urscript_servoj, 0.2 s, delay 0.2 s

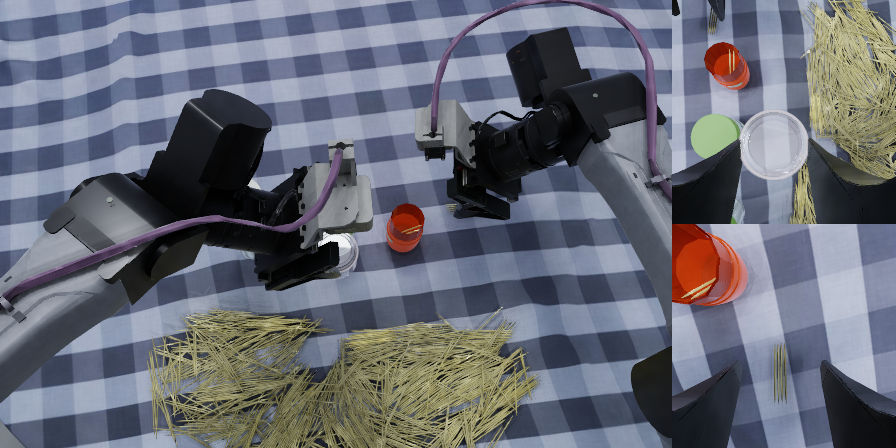R joints 20 144 139 -71 -36 -66, 469 -121 54, -2 61 -79, 100 1 -2, 59. L joints -34 107 94 -36 37 33, 343 34 164, 10 -80 -60, -99 -14 2, 46. Camera 155 12 757, 34 3 -94, 7 -100 -1
servoj([0.3497, 2.5183, 2.4254, -1.2353, -0.6210, -1.1469]) # right
rq_move(83) # right
servoj([-0.5945, 1.8632, 1.6430, -0.6281, 0.6500, 0.5771]) # left
rq_move(119) # left

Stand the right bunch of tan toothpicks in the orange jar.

servoj([0.3527, 2.4870, 2.2807, -1.1293, -0.6228, -1.1555]) # right
rq_move(126) # right
rq_move(138) # left
